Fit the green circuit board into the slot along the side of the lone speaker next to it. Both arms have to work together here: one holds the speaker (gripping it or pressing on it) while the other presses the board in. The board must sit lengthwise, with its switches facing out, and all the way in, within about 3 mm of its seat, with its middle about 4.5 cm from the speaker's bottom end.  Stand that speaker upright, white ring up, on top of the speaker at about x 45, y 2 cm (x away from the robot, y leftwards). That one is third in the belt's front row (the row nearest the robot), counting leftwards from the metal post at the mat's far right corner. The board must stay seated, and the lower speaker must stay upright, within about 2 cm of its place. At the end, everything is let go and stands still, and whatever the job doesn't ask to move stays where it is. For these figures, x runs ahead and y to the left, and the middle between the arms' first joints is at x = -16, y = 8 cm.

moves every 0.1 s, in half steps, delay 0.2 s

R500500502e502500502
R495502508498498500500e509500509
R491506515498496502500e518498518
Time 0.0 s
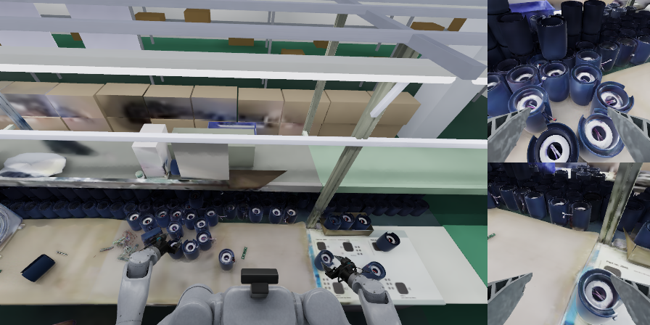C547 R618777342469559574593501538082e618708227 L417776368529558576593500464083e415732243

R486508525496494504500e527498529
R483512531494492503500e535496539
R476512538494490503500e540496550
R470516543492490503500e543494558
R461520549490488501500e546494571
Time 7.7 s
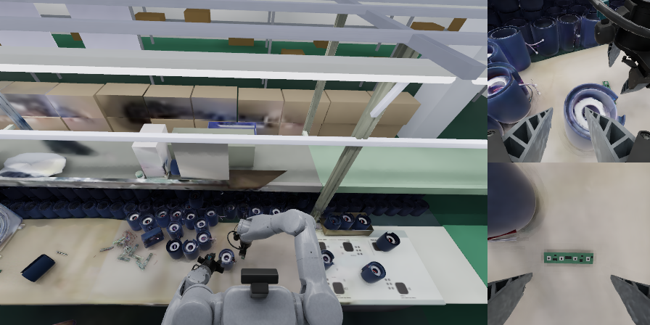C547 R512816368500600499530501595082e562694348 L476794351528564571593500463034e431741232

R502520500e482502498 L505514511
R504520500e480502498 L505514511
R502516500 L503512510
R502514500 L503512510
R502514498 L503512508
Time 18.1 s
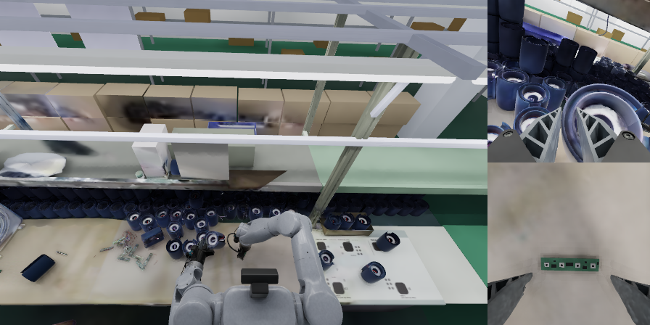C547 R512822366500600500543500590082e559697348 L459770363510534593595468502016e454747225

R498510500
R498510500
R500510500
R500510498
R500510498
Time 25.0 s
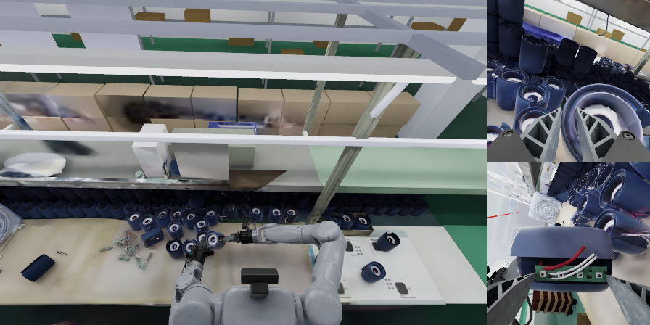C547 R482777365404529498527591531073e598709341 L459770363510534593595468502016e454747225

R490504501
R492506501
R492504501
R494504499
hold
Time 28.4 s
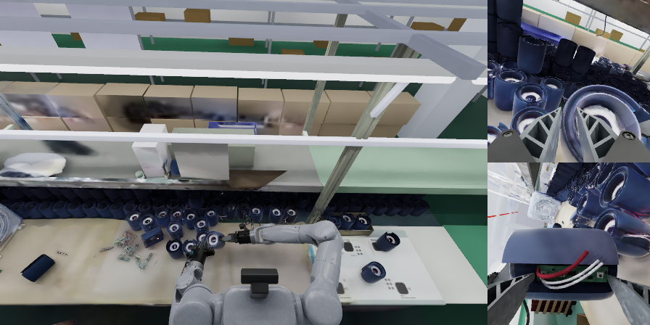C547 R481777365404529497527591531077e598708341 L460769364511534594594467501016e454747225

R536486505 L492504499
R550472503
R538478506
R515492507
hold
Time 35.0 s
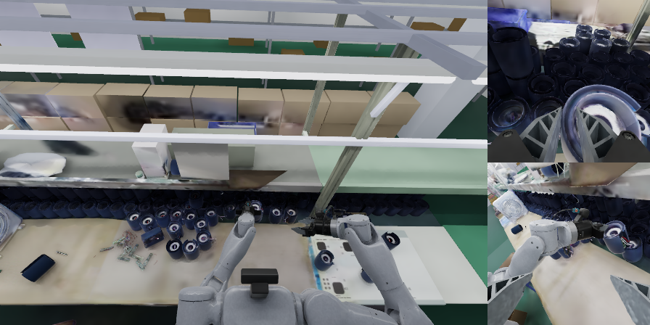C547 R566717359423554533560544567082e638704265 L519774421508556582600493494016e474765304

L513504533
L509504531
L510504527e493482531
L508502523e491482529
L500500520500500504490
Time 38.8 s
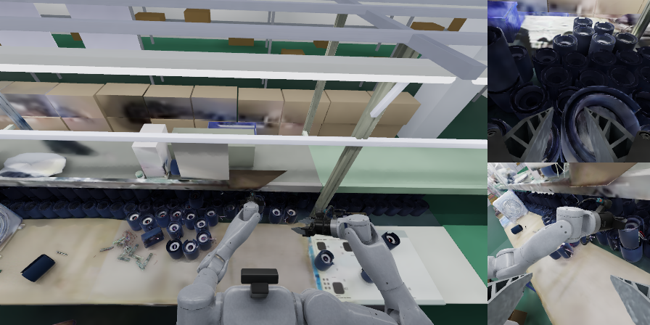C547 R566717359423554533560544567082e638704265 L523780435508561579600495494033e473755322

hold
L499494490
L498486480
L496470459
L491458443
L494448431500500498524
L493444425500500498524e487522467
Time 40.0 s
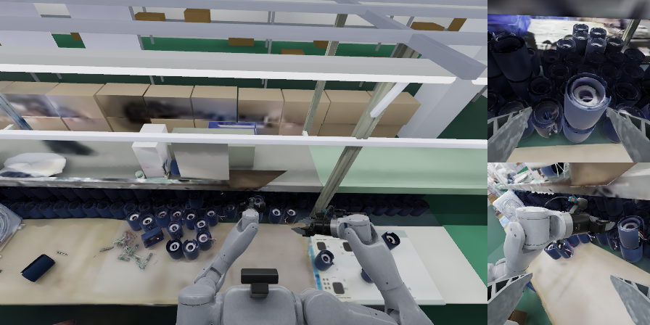C547 R566717359423554533560544567082e638704265 L521763414508561579600495494082e471761312

hold
hold
hold
hold
hold
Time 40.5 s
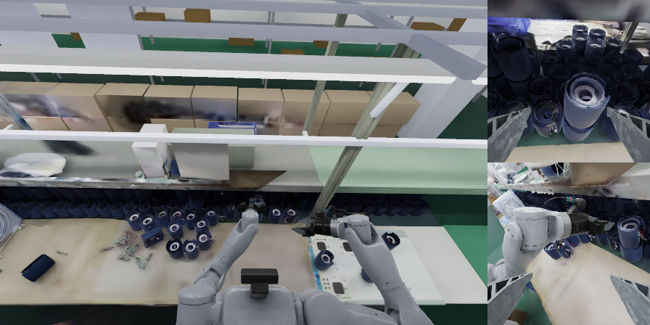C547 R566717359423554533560544567082e638704265 L521763414508561579600495494082e471762312

hold
hold
hold
hold
hold
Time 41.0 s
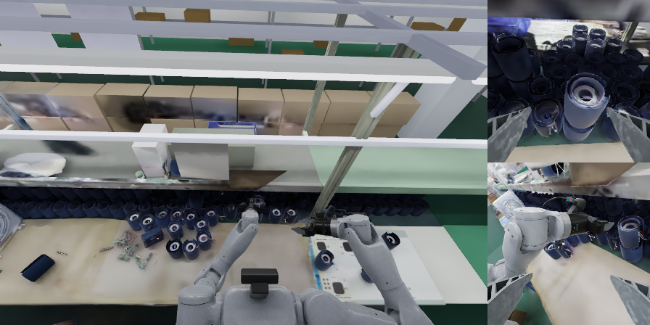C547 R566717359423554533560544567082e638704265 L521763414508561579600495494082e471762311

hold
hold
hold
hold
hold
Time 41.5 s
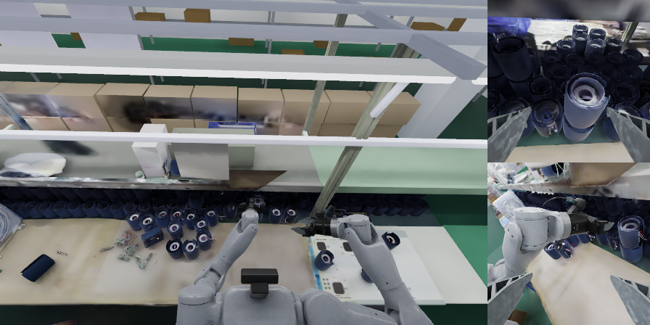C547 R566717359423554533560544567082e638704265 L521763414508561579600495494082e471762311

done
